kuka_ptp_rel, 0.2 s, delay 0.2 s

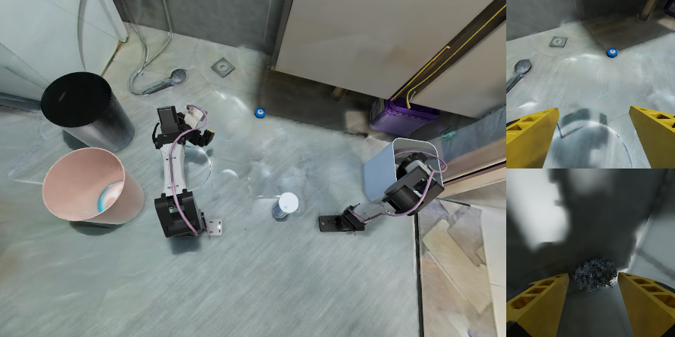R joints -50 95 53 -44 15 -44, 144 -556 30, -16 -22 -96, -12 -96 24, 66. L joints 12 80 62 -33 34 35, 369 293 197, 63 -44 -64, -58 -81 -1, 94. Camera -119 185 1045, 34 -10 -93, -4 -99 10

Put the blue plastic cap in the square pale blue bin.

R: PTP_REL {A1 -0.32, A2 -2.50, A3 7.94, A4 -7.86, A5 -2.08, A6 0.21}
R: GRIP(65.7)
L: GRIP(94.2)
